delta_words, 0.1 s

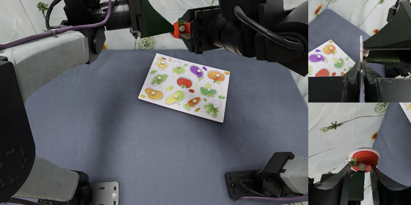R 83 289 361, -19 54 82, 14 84 -52, 30. L 44 294 369, 97 1 24, 21 -54 -81, 3. Camera 565, 3 88 48, 100 -4 0

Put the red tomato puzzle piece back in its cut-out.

R right 1 down 1 near 1 tipaway 0 close 30 L left 1 up 1 tipaway 0 close 3
